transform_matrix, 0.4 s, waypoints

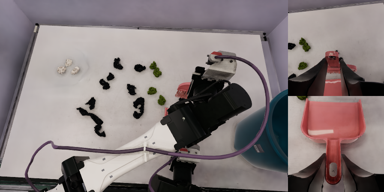R 200 -134 60, 90 -12 -42, -12 -99 5, 25. L 393 -165 253, 91 -18 -36, -18 -98 4, 21. Camera 147 2 763, 34 1 -94, 4 -100 1
right matrix: 0.423 -0.115 0.899 0.200 -0.006 -0.992 -0.124 -0.134 0.906 0.047 -0.421 0.060; gripper: 0.025
left matrix: 0.364 -0.178 0.914 0.393 -0.025 -0.983 -0.181 -0.165 0.931 0.043 -0.363 0.253; gripper: 0.021

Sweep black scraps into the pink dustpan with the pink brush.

right matrix: 0.227 -0.143 0.963 0.201 -0.029 -0.990 -0.140 -0.131 0.973 0.004 -0.229 0.085; gripper: 0.000
left matrix: 0.353 -0.146 0.924 0.407 -0.051 -0.989 -0.136 -0.168 0.934 0.001 -0.357 0.232; gripper: 0.000
